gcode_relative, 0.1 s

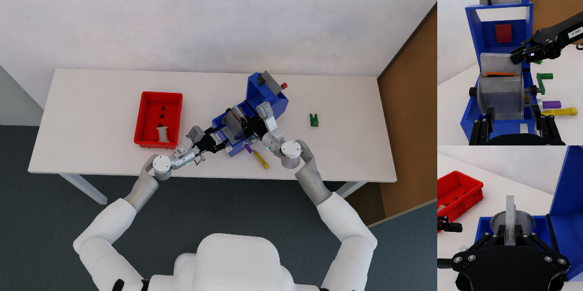R 611 -36 194, 72 55 -43, 60 -80 -4, 12. L 558 46 154, 62 -76 -21, -78 -63 0, 55. Camera 30 42 1267, 40 1 -92, 5 -100 1

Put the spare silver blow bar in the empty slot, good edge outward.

T1 G91 G1 X1.2 Y1.1 Z-3.9 A-1.2 B1.5 C0.0 S0.0
T2 G91 G1 X0.0 Y0.0 Z0.0 A0.0 B0.0 C0.0 S55.7
